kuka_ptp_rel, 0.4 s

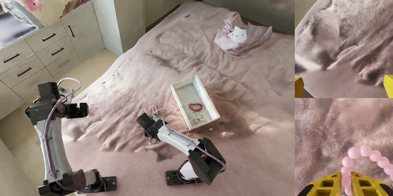R joints 40 80 48 -42 15 55, 241 -87 69, 38 -3 -93, -29 -95 -8, 10. L joints 14 78 101 -84 6 12, 280 281 306, 48 1 -88, 1 -100 -1, 94. Camera -117 -39 979, 54 -3 -84, -8 -100 -2

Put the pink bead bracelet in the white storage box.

R: PTP_REL {A1 -4.76, A2 -10.66, A3 -1.97, A4 0.98, A5 -2.97, A6 -10.86}
R: GRIP(6.4)
L: GRIP(94.4)
